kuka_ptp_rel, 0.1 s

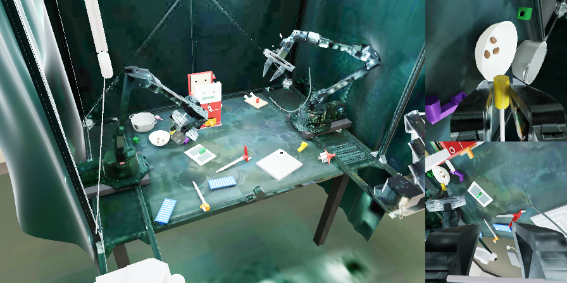R joints -45 -43 36 30 72 71, 80 -239 292, -6 59 -80, -49 -72 -50, 33. L joints -1 18 27 35 85 114, 118 210 83, 59 50 -64, 39 51 77, 15. Camera -1021 484 936, 73 -30 -62, -38 -93 0

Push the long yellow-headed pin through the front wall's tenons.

L: PTP_REL {A1 -0.01, A2 -0.03, A3 2.11, A4 3.41, A5 0.33, A6 -0.84}
L: GRIP(0.0)
